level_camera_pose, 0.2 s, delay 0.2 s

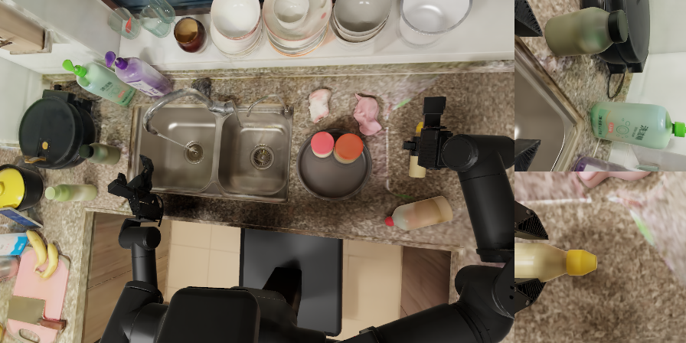R 296 958 137, 14 98 17, 99 -12 -10, 44. L -723 924 106, -56 35 75, 80 -1 60, 108. Camera 1019, -23 97 6, 97 23 0
R574739284514598517599488490044 L319731276444535575580499560108

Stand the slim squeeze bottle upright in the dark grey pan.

R558728283520583552598482490000 L295729276434534568572500570108
